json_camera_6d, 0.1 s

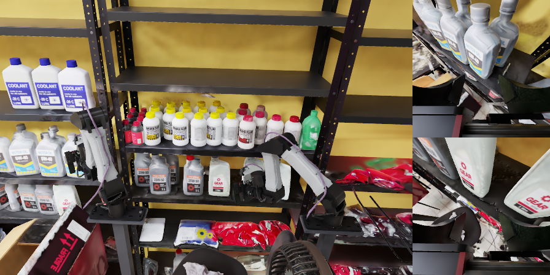R 166 282 1430, -53 -1 85, 82 -25 51, 87. L -574 111 1319, -59 -24 77, 80 -27 53, 87. Camera 986, 2 -88 -47
{"right": {"position": [0.166, 0.282, 1.430], "rotation": [-0.207, -0.968, -0.144, 0.821, -0.252, 0.512], "gripper": 0.087}, "left": {"position": [-0.574, 0.111, 1.319], "rotation": [-0.076, -0.932, -0.354, 0.804, -0.267, 0.531], "gripper": 0.087}}

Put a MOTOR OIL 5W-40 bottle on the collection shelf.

{"right": {"position": [0.154, 0.272, 1.438], "rotation": [-0.174, -0.965, -0.198, 0.817, -0.254, 0.517], "gripper": 0.087}, "left": {"position": [-0.574, 0.111, 1.319], "rotation": [-0.076, -0.932, -0.354, 0.804, -0.267, 0.531], "gripper": 0.087}}
